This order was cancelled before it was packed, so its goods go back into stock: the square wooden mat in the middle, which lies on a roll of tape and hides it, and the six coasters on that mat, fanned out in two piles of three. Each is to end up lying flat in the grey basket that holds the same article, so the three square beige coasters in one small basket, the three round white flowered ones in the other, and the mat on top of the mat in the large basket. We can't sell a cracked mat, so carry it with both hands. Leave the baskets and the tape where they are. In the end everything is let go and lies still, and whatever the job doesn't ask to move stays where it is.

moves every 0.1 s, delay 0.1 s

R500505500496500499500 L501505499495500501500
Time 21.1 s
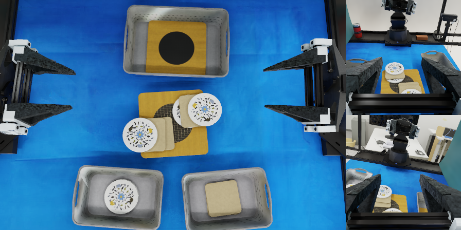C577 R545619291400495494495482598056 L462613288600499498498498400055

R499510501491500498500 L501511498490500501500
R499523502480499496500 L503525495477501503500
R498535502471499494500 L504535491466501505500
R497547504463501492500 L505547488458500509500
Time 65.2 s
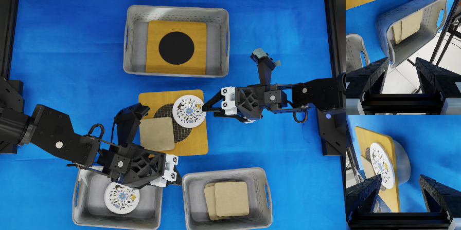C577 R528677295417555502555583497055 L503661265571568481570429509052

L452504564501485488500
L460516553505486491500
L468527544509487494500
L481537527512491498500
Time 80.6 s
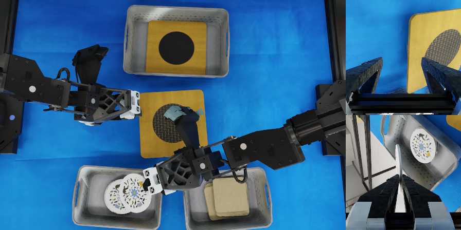C577 R486658249425562475559579518004 L482675300546589505589454503055

R467509493506501483497 L498505503
R476514497506501483497 L498503502
R486510498505501487497 L499501500
R492504499503500491497
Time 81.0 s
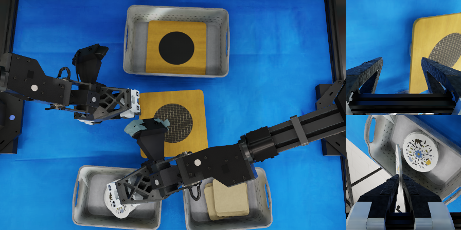C577 R478667247442579481576561523004 L482676301545589506589455504055

R494494499501500497497
R494490499
R494486500
R493485499499500503497
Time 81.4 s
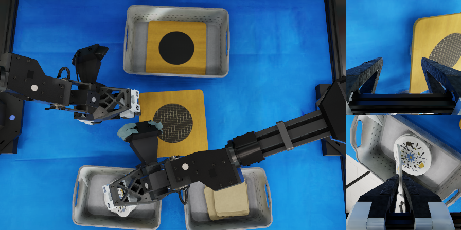C577 R478669247446582482579557524004 L482676301545589506589455504055

R493485500500500503497
R494485500500500503497
R496489500
R497492500
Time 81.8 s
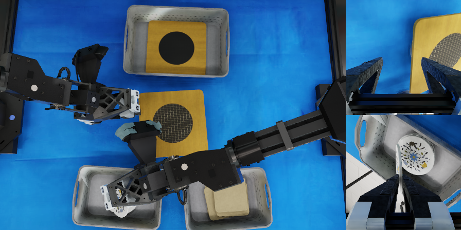C577 R477668247445582482578558524004 L482676301545589506589455503055

R498492500
R498493500
R499495500
R500496500
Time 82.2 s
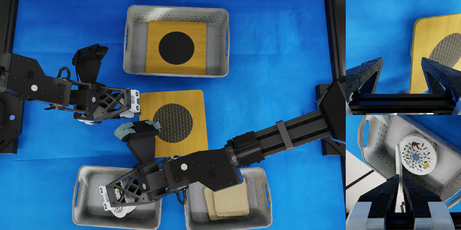C577 R477667247445581482578558524004 L482676301545589506589455504055

R500496500
R500498500
hold
hold
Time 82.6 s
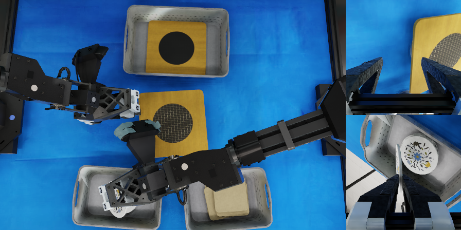C577 R476666247444581482577559524004 L482676301545589506589455504055

hold
R501504500
R501507500
R502514501
R505522502
R506524502
R506523502
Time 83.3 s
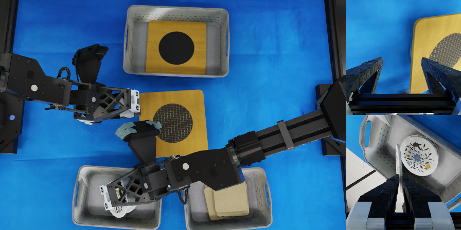C577 R477668247442580481576560523004 L482676301545589506589455504055

R504519501
R504516501
R504515501500500497524
R504515501500500497524
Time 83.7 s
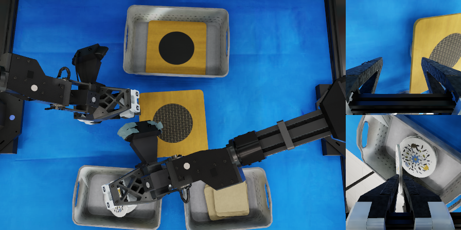C577 R477669247442579481576561523010 L482676301545589506589455504055

R504515501501500498517
R504515502
R503512501
R502508500
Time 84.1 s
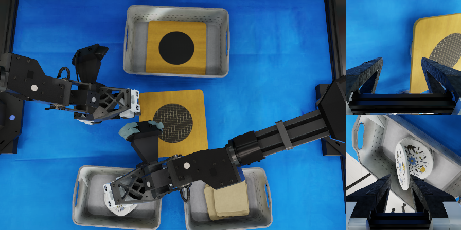C577 R477672248443580482577560524026 L482676301545589506589455504055

R501505500
R503502500
R504499501
R508496502
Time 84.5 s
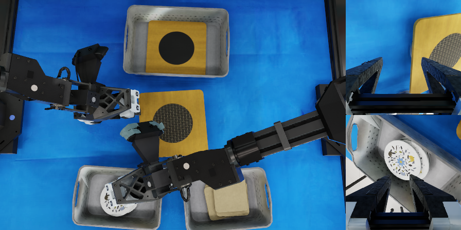C577 R478674248444581482577559524026 L482676301545589506589455504055

R512492503
R510481503499500503500
R508473502498500504500
R510462501498499506500
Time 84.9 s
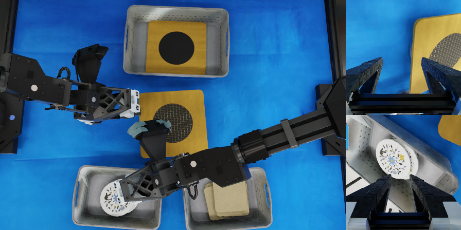C577 R482672249444581482577559523026 L482676301545589506589455504055

R513456500498498507500
R524462503498498506500
R534474505499498503500
R542484520500500500500
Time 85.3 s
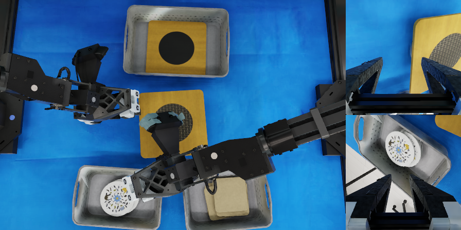C577 R490662251440578480575563523026 L482676301545589506589455504055

R547491533501503499500
R548494553501508499529
R548496569501512499529
R546502573501515498517
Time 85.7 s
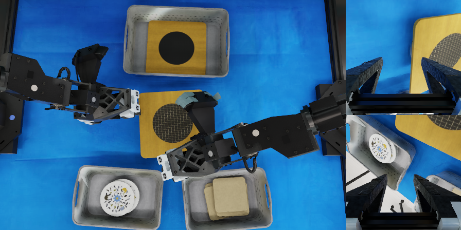C577 R507660266441579485577561518053 L482676301545589506589455504055

R545507570501515497500
R535519554501512495500 L504500498
R528530540500509493500 L507500495
R516534521500505492500 L516500490
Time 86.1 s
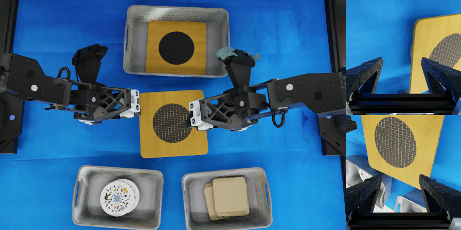C577 R520665288443582496582557505055 L482676301545589506589455505055

R508536508500502491500 L524499484
R504529501500500493500 L523498484
R503520500500500495500 L517498487
R501511499 L511498493
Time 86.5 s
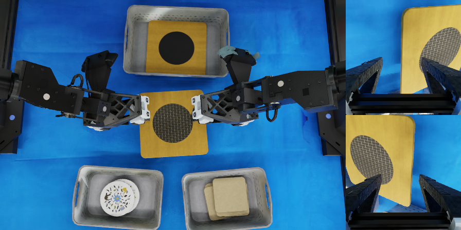C577 R522673289449586497586551503055 L488676296544589506589455505055

R502508500 L507498496
R501506500 L505498498
R501505500 L504499498
R501504500 L504499498
R502505500 L504498497
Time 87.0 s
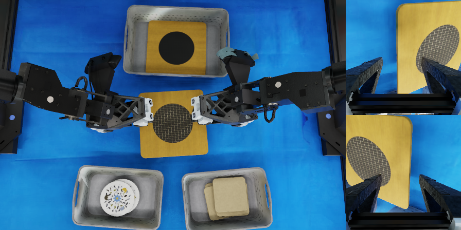C577 R522674289450586497586550503055 L489676296544589506589455504055

R501504500 L503499497
R501503500 L502499498
hold
hold
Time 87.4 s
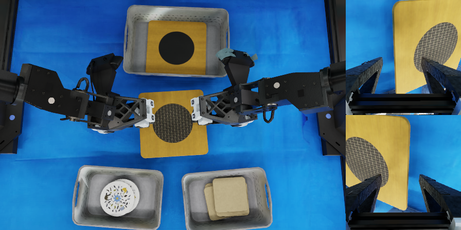C577 R522675289450587496587550504055 L490676295545589506589455504055

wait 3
R498502500 L502502500
R495503500 L505504500
R489506500 L510508500499499499500
R482507500501499500500 L514510500
R482505500 L514509501
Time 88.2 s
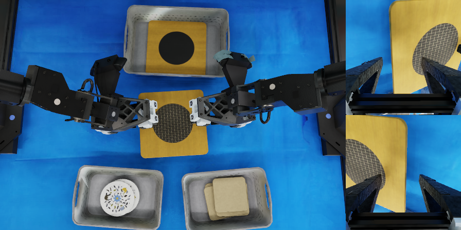C577 R521678289452588497588548504055 L492678295545589505589455504055

R485502500 L510506502
R491501500 L506503502
R495500500 L503500502
R497500500500500501477 L501499502500500500477
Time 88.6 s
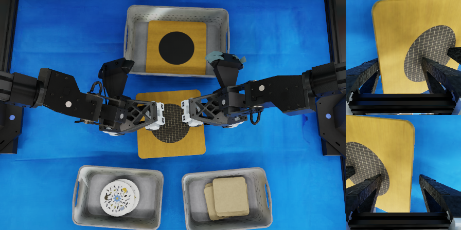C577 R518679289452587497587549504055 L495680295545589505589455504055

R497501500500500500477 L501499503500500500477
R499502500500500499486 L500501502500500500481
R501502500500500499492 L499501503500499500482
R500502500500500499492 L500501502500500500482
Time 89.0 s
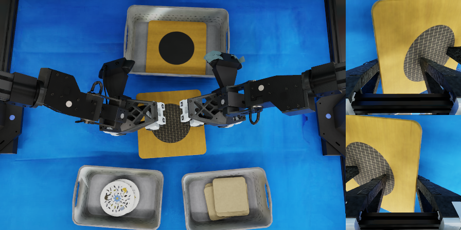C577 R516678289450587497586550505040 L495680295546589505589454504051

R501502500500500499492 L500501503
L500501502
L500501502
R501499500 L500497502
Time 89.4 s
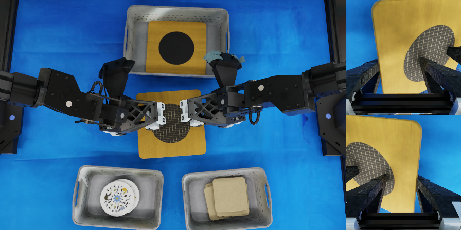C577 R516678289450587497587550505040 L495680295546589505589454505051

R501495500 L500494502
R501486500 L499485502
R501477500 L499475502
R499471503 L500471506500500499485
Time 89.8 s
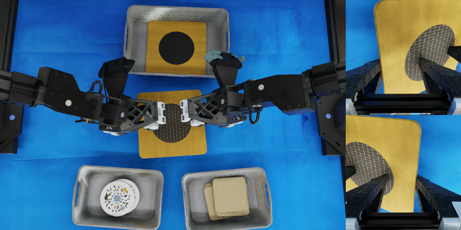C577 R518677289454589497589546505038 L495677295544590505589456504042

R495469507500501504495 L501473509500500499491
R492472517500501505500 L503480520500500498495
R492477525500502505500 L503486529
R492481538500503506500 L504491541499500498500
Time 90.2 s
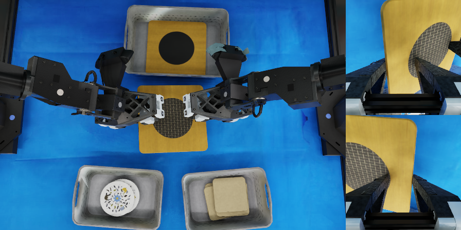C577 R520673294456590497590544505034 L495672299544590505590456502036

R492482545500504506500 L504492549499501498500
R493483553500505506500 L504494558499501498506
R493484558500505506500 L505495562499500498500
R494486560500505505500 L505497563499500499500
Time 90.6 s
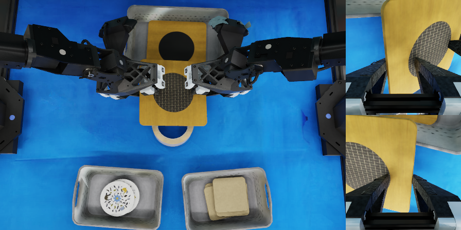C577 R521672311455589498589545502034 L496671318545589503589455498035

R493486560500505505500 L505498564498500499500
R493488556500504505500 L504499560498500499500
R492488552501504505500 L503499557499501499500
R491492543501504505500 L503503546
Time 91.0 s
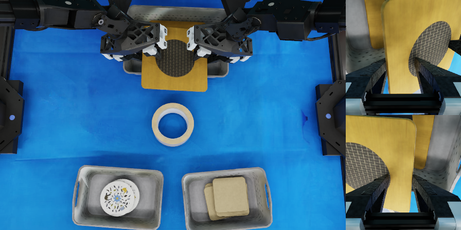C577 R522672332455589500589545498034 L497671339545589501589455495035

R491496535501503504500 L502507539
R491500524501502504500 L502511527499500499500
R491502516501501504500 L501514519
R490500509501501505500 L501511511
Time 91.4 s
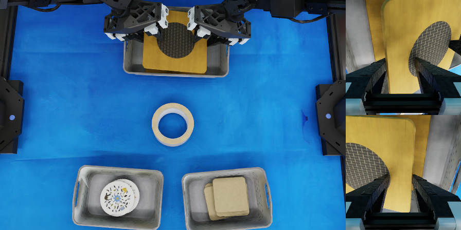C577 R523676341455589500589545495034 L498675348545589499589455494035

R490496505502501505500 L501507506
R489491503502501505500 L501502504
R490489501502501504500 L501500502
R490488500502500504500 L501499502
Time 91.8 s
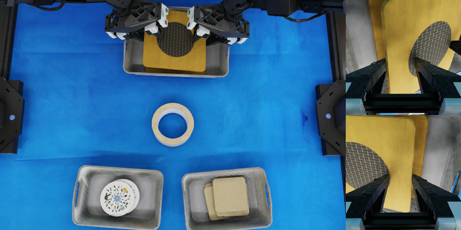C577 R522679342455589500589545495034 L498677350545589499589455495035

R490488500502500504500 L501498502
R490488500502500504500 L500498502
R490487499502501505500 L500498502
R490488499502500504500 L500498501
R491489499501500504500 L501499500
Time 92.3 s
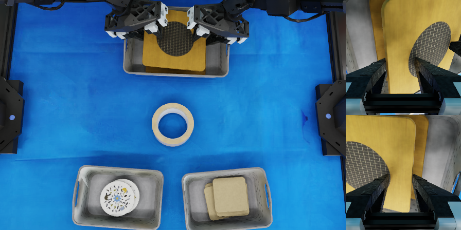C577 R522678343454589501589546495034 L497677351545589499589455495035

R492489498501500503500 L501499499
R493490498501500503500 L501499499
R493490498501499503500 L502499498
R492489498501499503500 L502499498
